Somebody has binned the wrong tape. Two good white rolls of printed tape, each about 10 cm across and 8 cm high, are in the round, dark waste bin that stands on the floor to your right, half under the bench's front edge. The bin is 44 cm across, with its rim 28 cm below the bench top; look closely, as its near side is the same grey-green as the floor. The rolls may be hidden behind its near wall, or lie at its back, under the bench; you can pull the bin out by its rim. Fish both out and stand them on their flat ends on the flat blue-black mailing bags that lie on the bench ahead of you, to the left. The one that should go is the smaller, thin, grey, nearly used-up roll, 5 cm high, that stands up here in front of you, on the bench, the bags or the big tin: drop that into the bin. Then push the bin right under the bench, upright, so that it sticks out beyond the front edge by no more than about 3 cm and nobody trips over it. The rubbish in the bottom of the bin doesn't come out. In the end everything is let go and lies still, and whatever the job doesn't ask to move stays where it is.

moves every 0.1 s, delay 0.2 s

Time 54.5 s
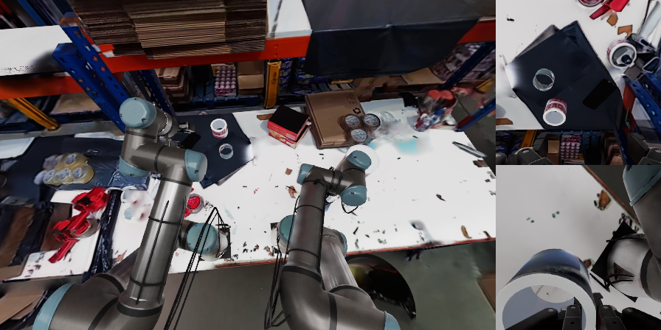C562 R568734324473594481433467433015 L427664374496587549400500493087

R393498554508455511490
R391498551508456511490
R390497548508457510490
R388497547509458509490
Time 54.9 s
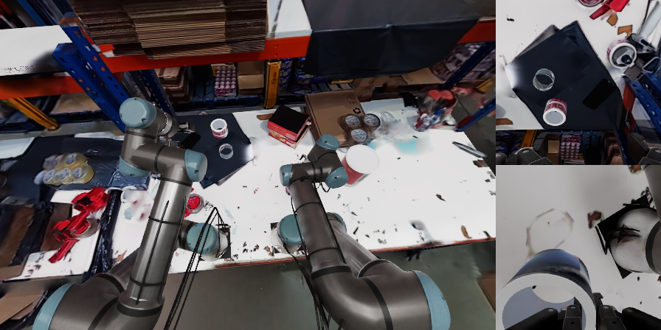C562 R540733340472593476471468410015 L427664374496587549400500493087

R388497545509459509490
R387497544510460508490
R386498543511462508490
R386499542511463507490
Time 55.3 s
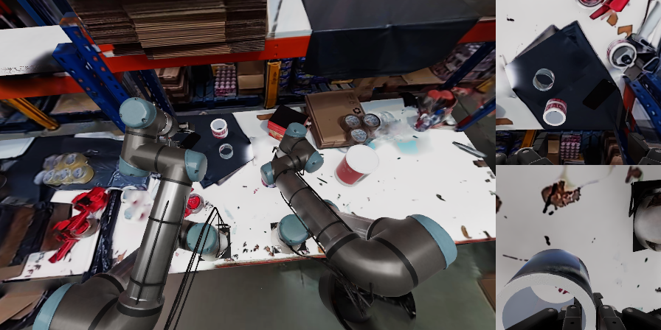C562 R517732350474593473503473404015 L427664374496587549400500493087

R385501541512464507490
R385502541512464506490
R386507540512465506490
R386511539513465505490
